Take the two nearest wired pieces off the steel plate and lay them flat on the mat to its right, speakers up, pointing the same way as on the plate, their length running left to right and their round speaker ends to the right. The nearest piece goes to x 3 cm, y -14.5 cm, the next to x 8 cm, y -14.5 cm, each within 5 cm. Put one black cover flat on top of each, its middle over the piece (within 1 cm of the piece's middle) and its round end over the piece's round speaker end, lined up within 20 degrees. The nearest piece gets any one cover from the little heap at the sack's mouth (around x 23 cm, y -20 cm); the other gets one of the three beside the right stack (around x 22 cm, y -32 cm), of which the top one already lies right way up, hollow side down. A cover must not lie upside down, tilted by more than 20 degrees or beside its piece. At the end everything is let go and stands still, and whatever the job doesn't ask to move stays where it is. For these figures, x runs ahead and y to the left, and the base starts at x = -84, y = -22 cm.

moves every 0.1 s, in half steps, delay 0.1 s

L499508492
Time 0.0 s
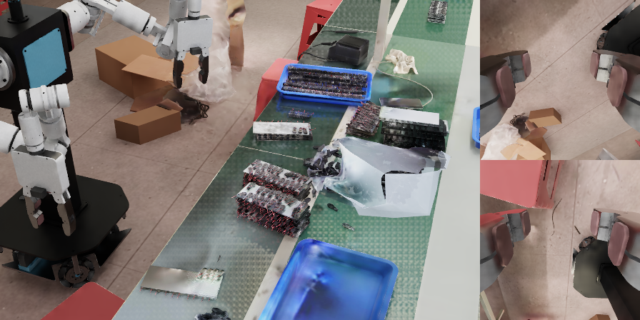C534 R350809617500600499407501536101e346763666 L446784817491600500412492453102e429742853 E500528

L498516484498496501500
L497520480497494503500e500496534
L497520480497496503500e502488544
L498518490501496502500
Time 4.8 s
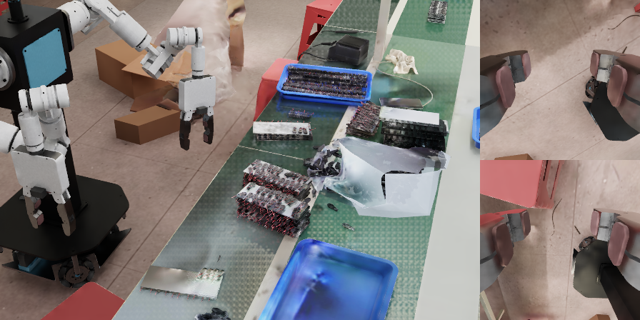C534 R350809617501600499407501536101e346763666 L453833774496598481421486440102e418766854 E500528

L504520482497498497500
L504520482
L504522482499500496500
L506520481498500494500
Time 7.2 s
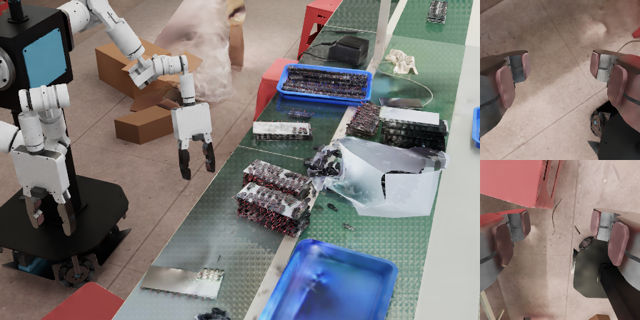C534 R350809617501600499407501535101e346763666 L456853749512594467418491444102e407781853 E500528

L497508474494502496500
L498506473493500494500
L498506473493502494500
L497508474496502495500
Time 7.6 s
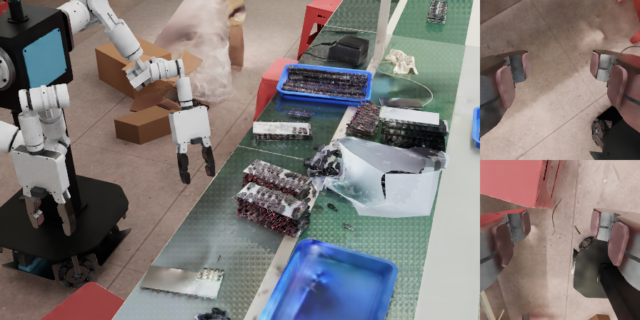C534 R350809617501600499407501535101e346763666 L456854744515591462417492446102e404784853 E500528

L497506475496500495500
L497502474494502496500
L495500474494502496500
L497498474494502496500
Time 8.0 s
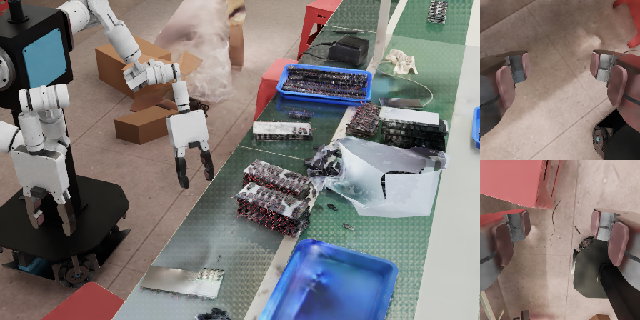C534 R350809617501600499407501536101e346763666 L455855738518589459415493447102e401786852 E500528

L495500474494502496500
L495500474494502496500
L494500472494502496500
L497498474493500494500
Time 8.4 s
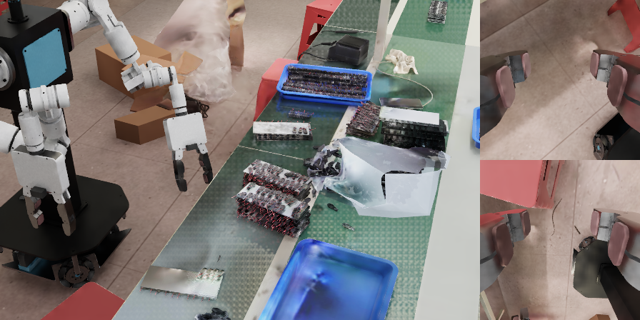C534 R350809617501600499407501536101e346763666 L454855732520587454414493449102e399788852 E500528

L497498482496500495500
L493498481497502497500
L493494477494502496500
L493492475494502496500
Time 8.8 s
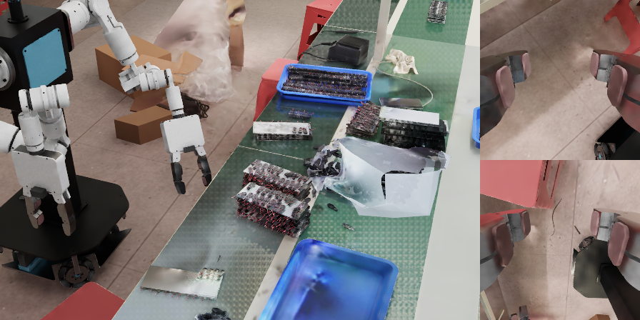C534 R350809617501600499407501536101e346763666 L453854727523584451413495451102e396790852 E500528

L493492475494502496500
L495492474494502496500
L493492475494502496500
L493492475494502496500
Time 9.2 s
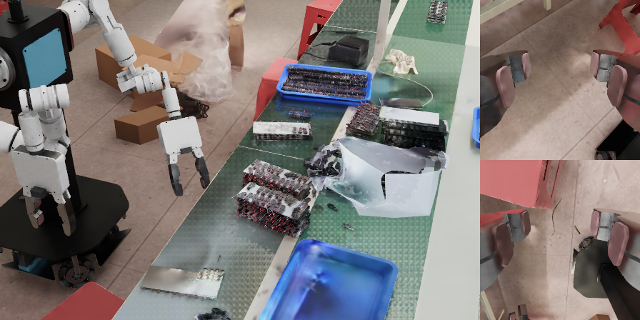C534 R350809617501600499407501536101e346763666 L451853722524581447412495453102e394792852 E500528

L497496486
L497494486495500498500
L494488479494500496500e479514495
L490488478494502496500
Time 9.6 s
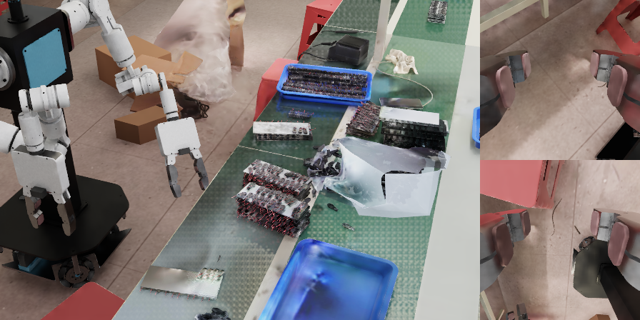C534 R350809617501600499407501536101e346763666 L450851718526578444411496454102e392793851 E500528

L489486476492502496500
L492488479494502496500
L492490478494502496500
L493488477494500496500
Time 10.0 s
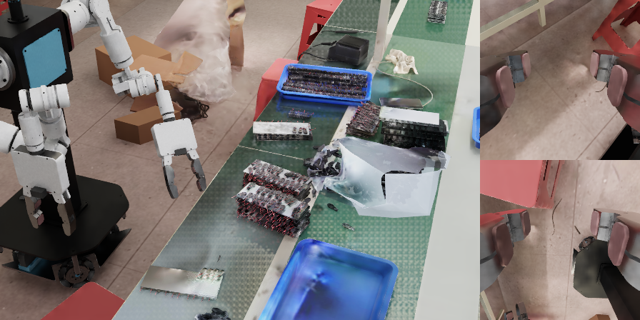C534 R350809617501600499407501535101e346763666 L448848713527575439410497456102e389796851 E500528

L495492487
L493490486496502500500
L493484481495502498500
L493484481494500496500e475514490
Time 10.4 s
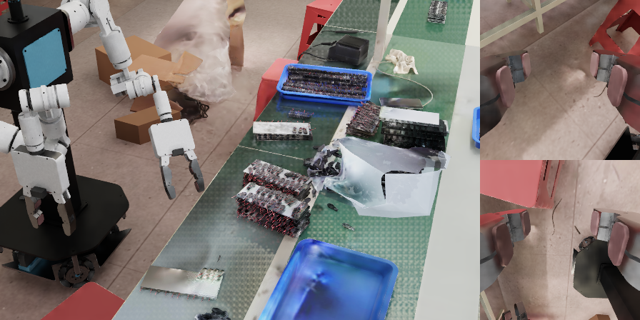C534 R350809617501600499407501535101e346763666 L446846709528572437410497457102e386797850 E500528

L490484480492500496500e471514490
L489484481493502498500
L493484481494502496500
L493482481494502496500
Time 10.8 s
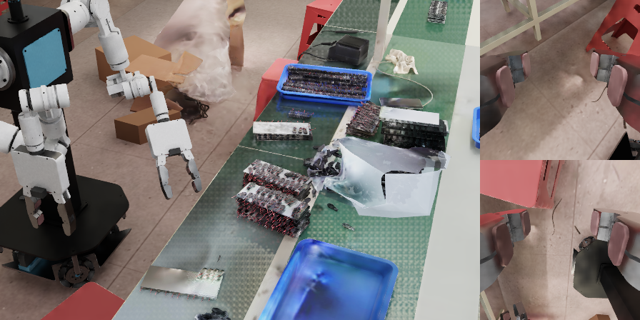C534 R350809617501600499407501535101e346763666 L444842705529568433409498459102e383799849 E500528

L490484480495502498500
L491482482495500498500e479510491
L491480482492500496500e475512490
L489480481492502496500
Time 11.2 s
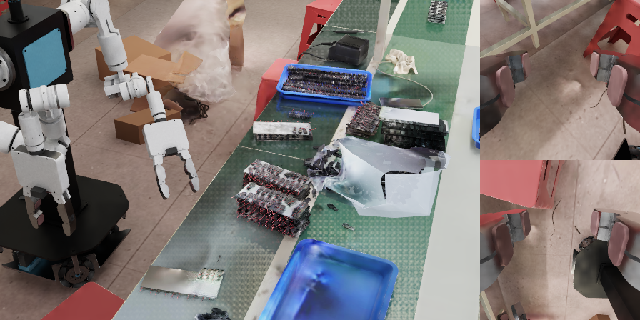C534 R350809617501600499407501536101e346763666 L442839700530564429408499460102e380800848 E500528

L492482484495502498500
L494480483495500498500
L492480484494500496500
L490482485492502496500
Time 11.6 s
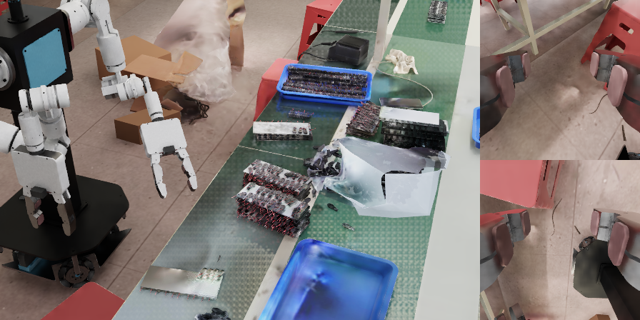C534 R350809617501600499407501536101e346763666 L440835697531560426408500461102e377801848 E500528

L494490489
L495488491497500499500e483506489
L493480488495500498500e478508487
L490476485493500498500
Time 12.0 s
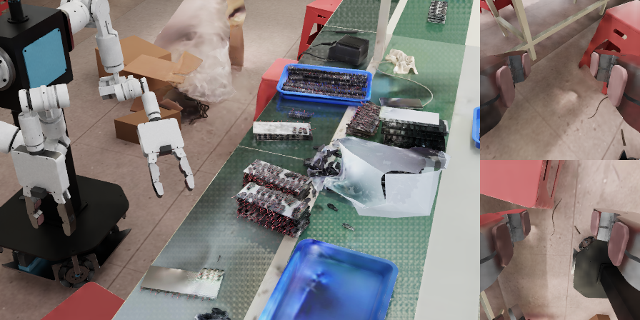C534 R350809617501600499407501536101e346763666 L438831694530557424407500463102e374803847 E500528

L491480488495500498500
L493478486495500498500
L491478486494502496500
L491480488494502496500
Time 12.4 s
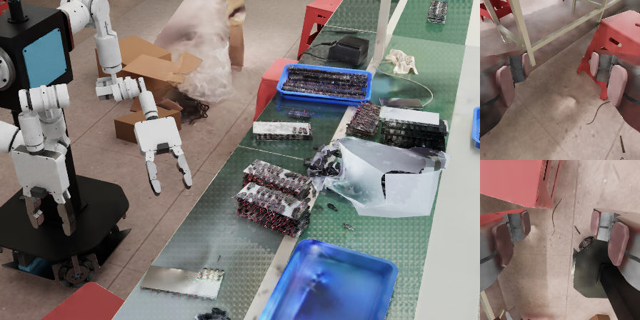C534 R350809617501600499407501536101e346763666 L436827691531553421407500463102e372804846 E500528

L491482488495500498500
L493478488493500498500e529490521
L491476488495502498500
L493478492496502495500
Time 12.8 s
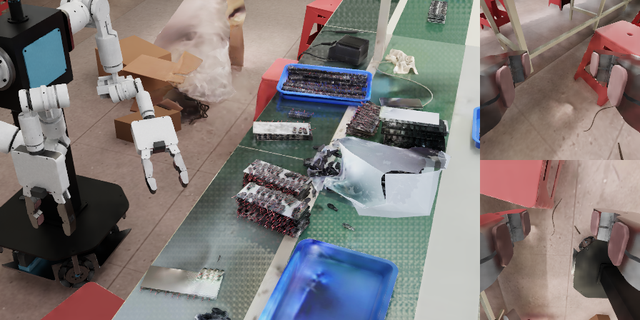C534 R350809617501600499407501536101e346763666 L433822688531549418407500464102e373803849 E500528

L494476489494500496500
L492478490495500498500
L491476488495502498500
L498486494
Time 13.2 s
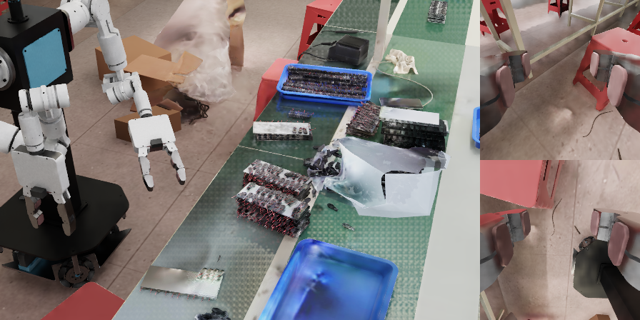C534 R350809617501600499407501536101e346763666 L431817686532545416406501465102e380800853 E500528

L502482499
L502474499e579456522
L504472500e580450519
L504472500
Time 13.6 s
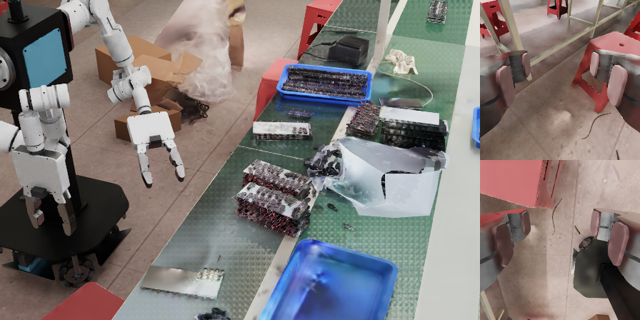C534 R350809617501600499406501535101e346763666 L431813685531544416406500465102e390794856 E500528

L505470502e510470505
L503470501e499474503
L503470501
R500504500 L504470500
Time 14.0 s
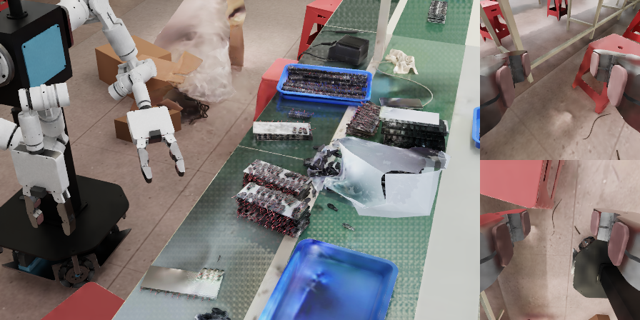C534 R350808617500600499407501536101e345761667 L431808685531544416406501466102e395787857 E500528

R500506500 L502470499
R500508500 L502470499
R498510501 L502470499
R500510500 L503470501
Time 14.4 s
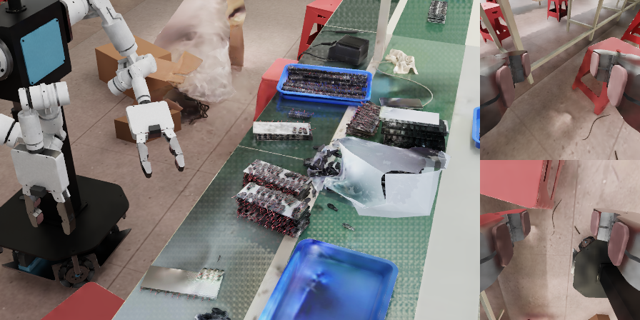C534 R350807617500600499407501535101e343758670 L431802685531544416406501466102e396781857 E500528

R501510502 L503470501
R501510502 L502470499
R500510500 L502472499
R500510500 L500470500
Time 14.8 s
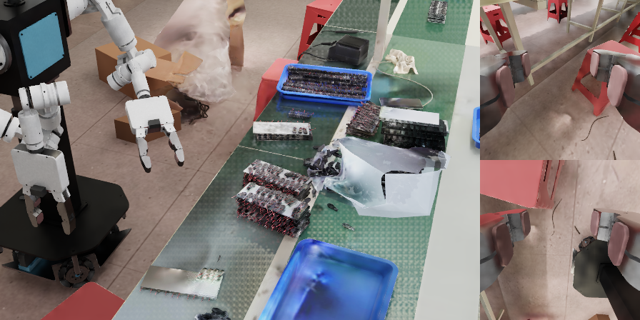C534 R350807617500600499406501535101e340755672 L431796685531544416406501466102e396775857 E500528

R500512500 L500470500
R499510503 L500472500
R500510500 L503472501
R500512500 L503470501
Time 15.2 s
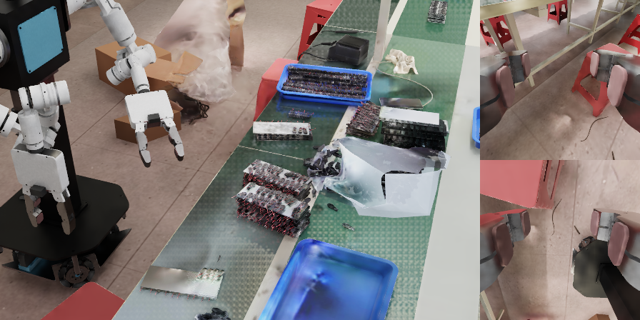C534 R350807617500600499407501535101e337752675 L431791685532544416406501466102e396770857 E500528

R498512501 L503470501
R500510500 L500470500
R500510500 L500470500
R500512500 L500472500
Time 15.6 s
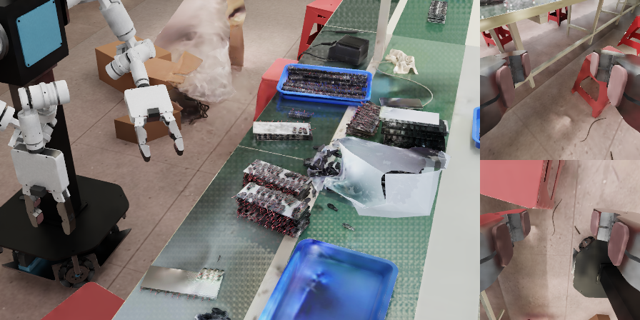C534 R350807616500600499407501536101e334749677 L431785685532544416406501465102e396764857 E500528

R501512502 L502472499
R500510500 L502470499
R500510500 L500470500
R500510500 L500470500
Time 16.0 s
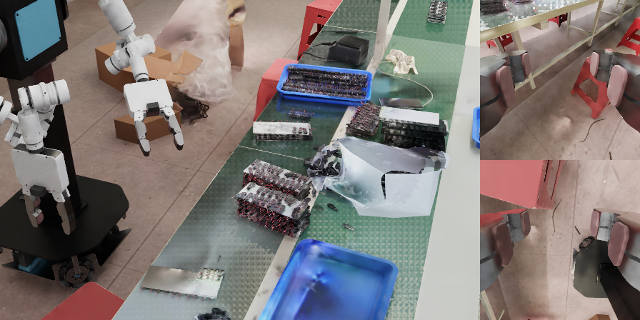C534 R350807616500600499407501536101e332745679 L432779685532544416406501465102e396758857 E500528

R501512502 L500470500
R499512503 L500472500
R498510501 L500472500
R500510500 L500472500
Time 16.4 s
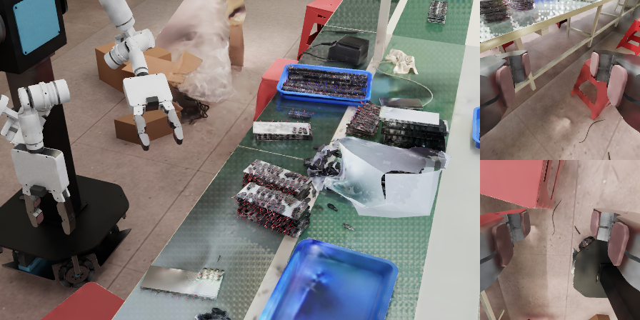C534 R350807617500600499407501535101e329742681 L432773685532544416406501465102e396753857 E500528

R501512502 L500470500
R500512500 L500470500
R500510500 L501470502
R500510500 L502472499
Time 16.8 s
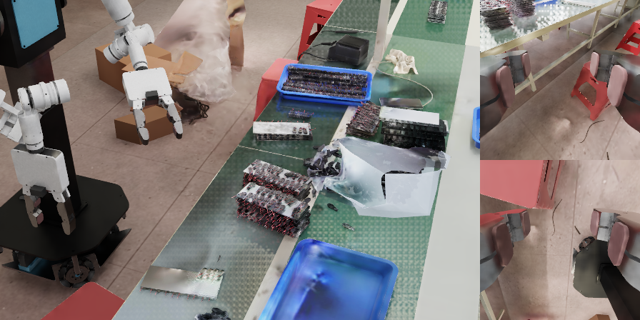C534 R350807616500600499407501536101e326738683 L432768685532544416406501465102e396747857 E500528

R500510500 L500472500
R500512500 L500470500
R499512503 L500472500
R500512500 L500472500
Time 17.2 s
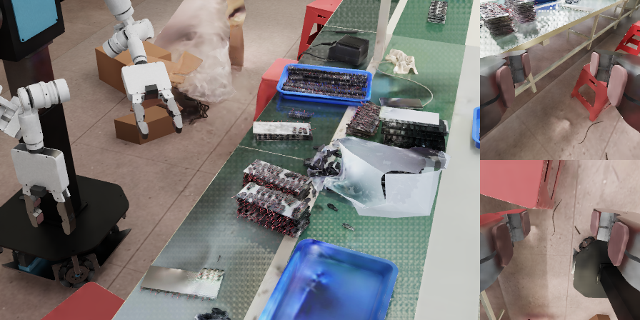C534 R350807616500600499407501536101e324733685 L432762685532544416406501465102e396741857 E500528

R500510500 L500470500
R500510500 L500472500
R501512502 L500472500
R500512500 L500470500
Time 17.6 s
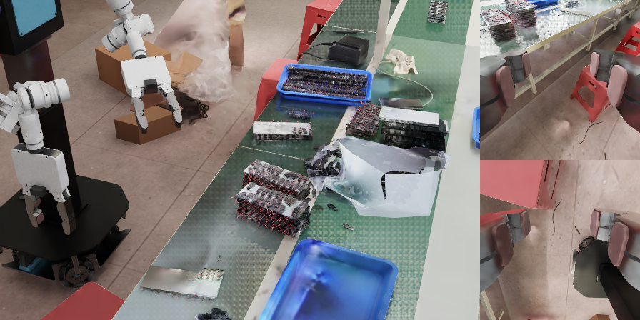C534 R350807616500600499407501536101e321729686 L432756685532544416406501465102e396736857 E500528

R498510501 L500472500
R498510501 L500472500
R500512500 L500470500
R501510502 L500472500
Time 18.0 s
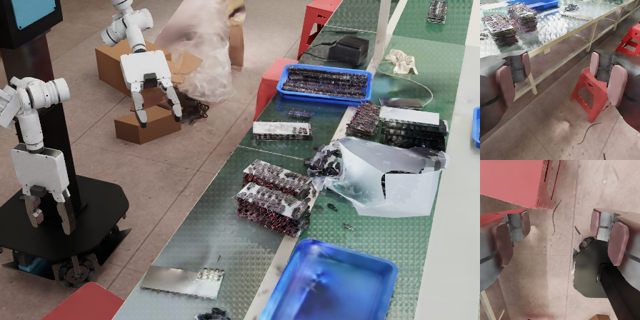C534 R350807616500600499407501535101e319725687 L432751685532544416406501465102e396730857 E500528

R501510502 L500470500
R500512500 L500470500
R498510501 L500472500
R500510500 L500472500
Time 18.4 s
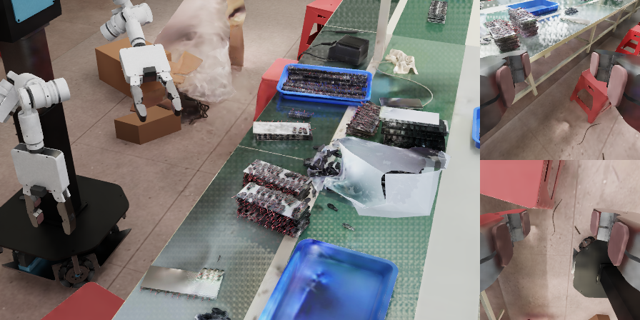C534 R350807616500600499406501535101e317721688 L432746685532544416406501465102e396725857 E500528

R500512500 L500470500
R498512501 L500472500
R500510500 L500472500
R500510500 L500470500
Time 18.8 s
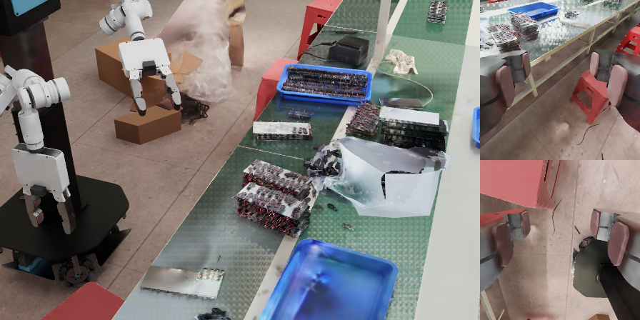C534 R350807617500600499406501535101e315716688 L432739685532544416406501465102e396719857 E500528

R500510500 L500472500
R501512502 L500484500
R500512500 L500494500
R500512500
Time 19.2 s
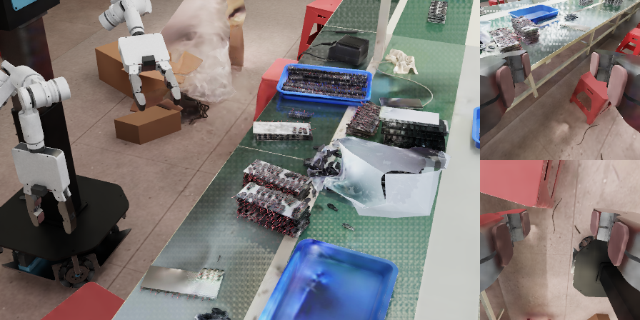C534 R350807617501600499406501535101e314712689 L432735685532544416406501465102e396715857 E500528

R500510500
R500506500
hold
hold
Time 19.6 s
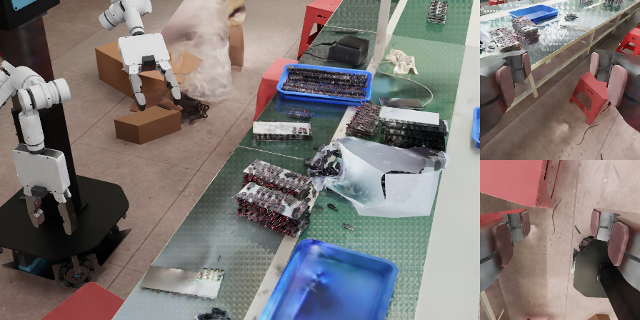C534 R350808617501600499406501535101e313712689 L432735685532544416406501465102e396715857 E500528

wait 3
R499498498498500501500e498500501
R492494490495496504500e494504500
R482488481491492510500e487508500
R478480470484490514500e481512501
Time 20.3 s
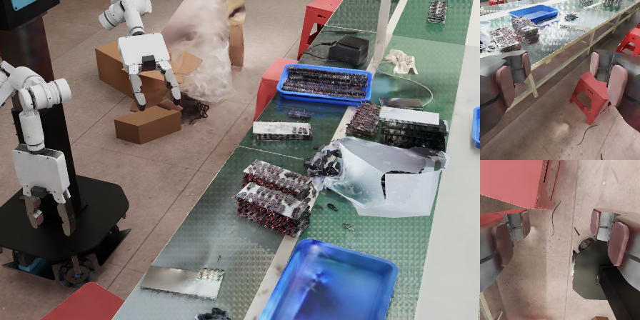C534 R349808616498600497406500534101e312713689 L432735685532544416406501465102e396715857 E500528

R475474462477486517500e472516504
R471464457471484519500e463518505
R470454454468482523500e460520502
R475444452466480523500e459522498
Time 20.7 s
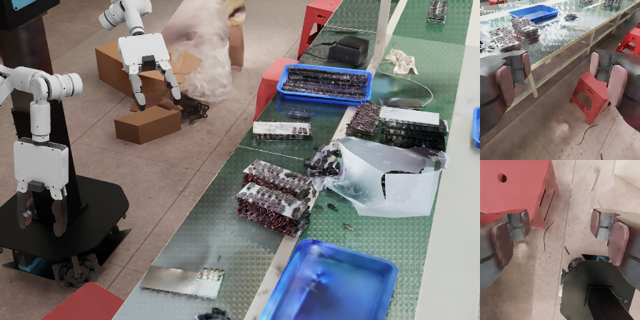C534 R343801607486597478404492525101e306717689 L432735685532544416406501465102e396715857 E500528

R484434451462478523500e452522499
R491424454456476521500e444524499
R501418463454474519500e440524499
R510412475453472517500e439522497
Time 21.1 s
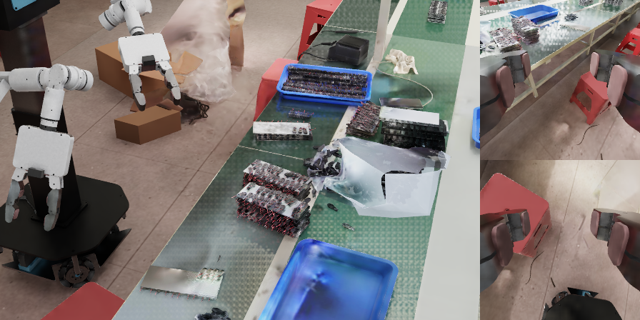C534 R340786597478583448403482514101e296721689 L432735685532544416406501465102e396715857 E500528

R521408488452470516500e438520495
R529408504453470511500e440518495
R535412519456470508500e441516492
R538418533460470506500e445512491
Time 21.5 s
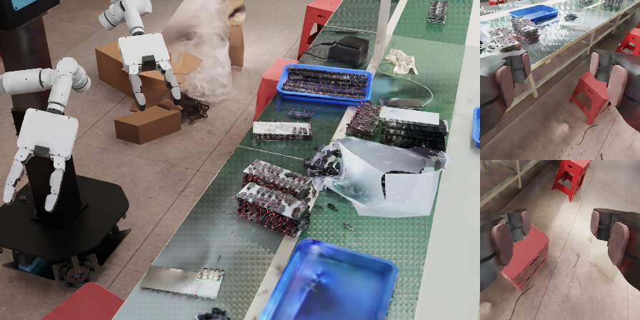C534 R345767596484557419403475501101e284725688 L432735685532544416406501465102e396715857 E500528

R539424543465470503500e450510491
R537434548468472501500e454508492
R529446549472476500500e460506491
R524458547478480498500e467504493
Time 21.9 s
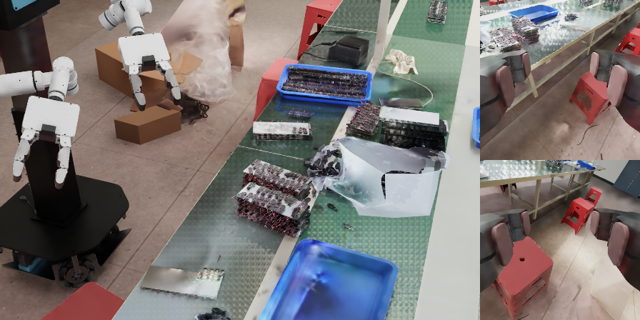C534 R352751604501534406405473489101e274728686 L432735685532544416406501465102e396715857 E500528

R518470536487484499500e477502496
R510484522493490498500e486500497
R505494509e496500500
R501498504
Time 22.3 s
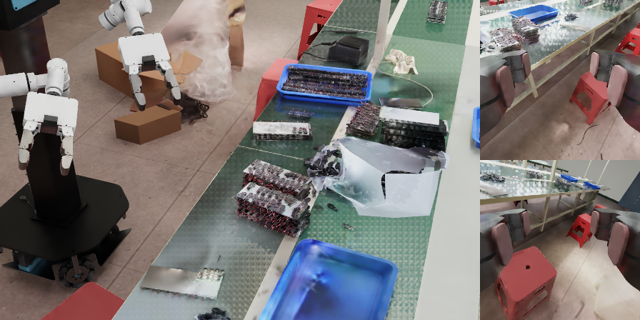C534 R355746610510526404405473482101e270729685 L432735685532544416406501465102e396715857 E500528

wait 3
R507496495e503500497
R523488481495496493500e502504482
R541476461490492485500e494510462
R559462442486486480500e493514441
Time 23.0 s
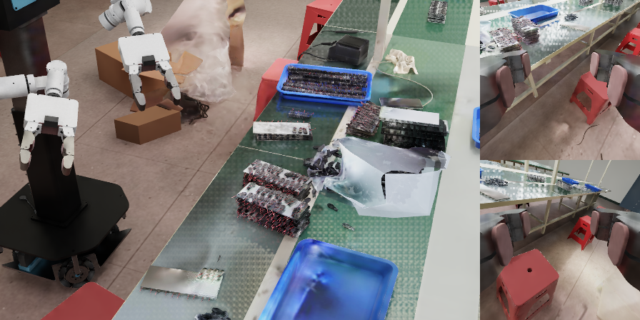C534 R358745608513523404405475481101e269729682 L432735685532544416406501465102e396715857 E500528

R578448428484482474500e488514423
R592430421482476468500e488512406
R602414419479470465500e485508390
R607402426477466466500e481502379
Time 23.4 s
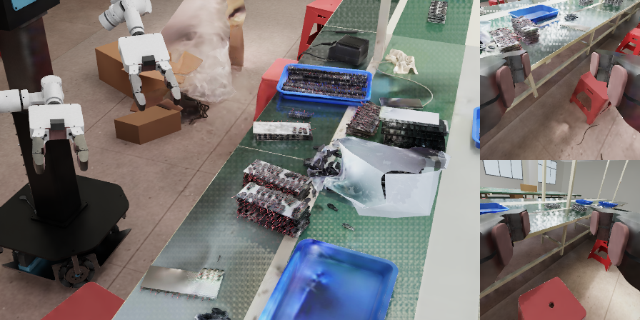C534 R376733593532506405406494468101e267732665 L432735685532544416406501465102e396715857 E500528

R611390437477462468500e480492371
R611382450478456470500e476480362
R608384468478452476500e470468356
R600392486480450482500e466454357
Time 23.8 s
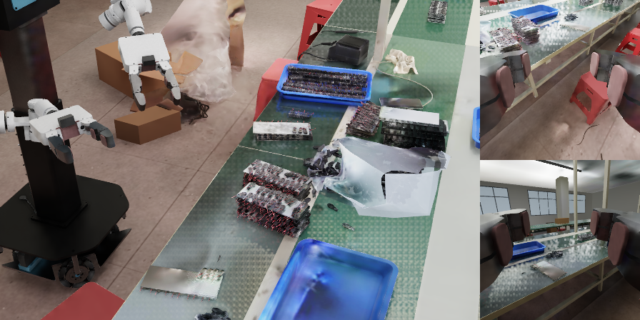C534 R401710582558482421420508440101e262729638 L432735685532544416406501465102e396715857 E500528

R589402503482448487500e460440359
R577422516484448497500e454426366
R560446524487450505500e451414375
R543470529490452512500e447404387
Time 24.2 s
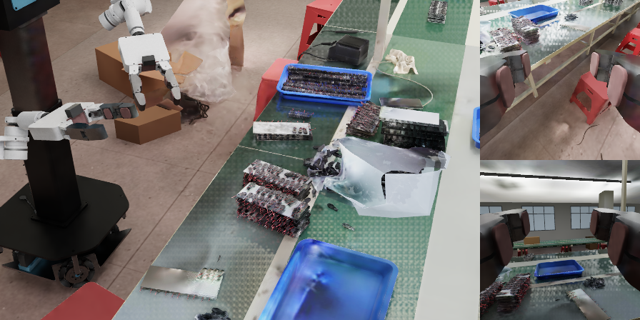C534 R420692585582470451451506413101e253717610 L432735685532544416406501465102e396715857 E500528

R527496526491458521500e445398399
R508518516492464524500e445394416
R492536507496470529500e444394431
R477550496497478533500e445394444
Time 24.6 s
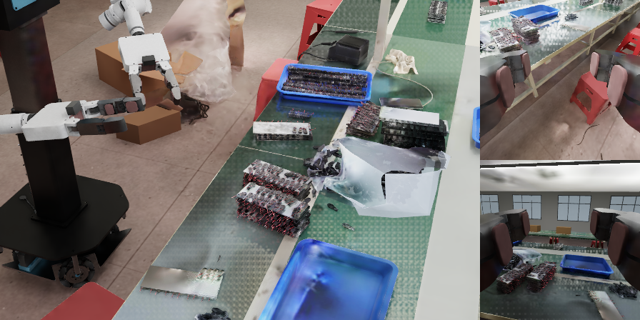C534 R426694591597483481480497402101e242696590 L432735685532544416406501465102e396715857 E500528

R465554487499484532500e448400458
R457558477499490530500e453406471
R452554469498494529500e456416480
R452548469499496526500e460428489
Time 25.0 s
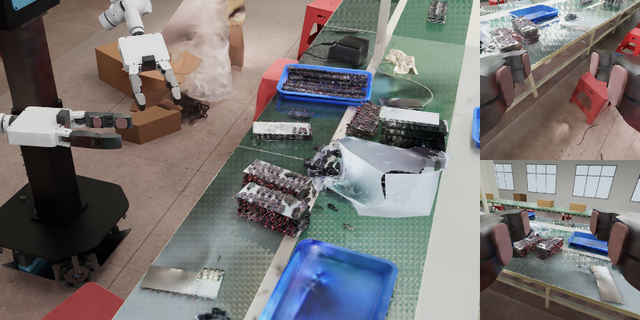C534 R419706589600506492493494400101e232677581 L432735685532544416406501465102e396715857 E500528

R457538471499500522500e468442495
R468526476499502515500e478458498
R480516486501500508500e487476499
R492506495e494490500
